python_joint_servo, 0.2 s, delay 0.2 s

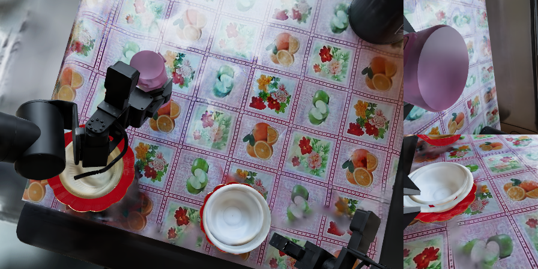R joints 20 -85 35 -134 -121 11 -13, 187 -166 106, 17 64 -75, -20 -72 -66, 14. L joints 86 126 33 -122 84 -28 51, 443 173 166, 82 -20 -53, -24 -97 -1, 63. Camera 206 6 991, 17 5 -98, 26 -96 0
right.servo_j([0.341, -1.489, 0.603, -2.333, -2.116, 0.200, -0.235])
right.gripper.move(0.014)
left.servo_j([1.503, 2.192, 0.578, -2.134, 1.470, -0.489, 0.891])
left.gripper.move(0.063)

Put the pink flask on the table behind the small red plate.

right.gripper.move(0.015)
left.servo_j([1.663, 2.390, 0.683, -2.120, 1.411, -0.488, 1.035])
left.gripper.move(0.023)
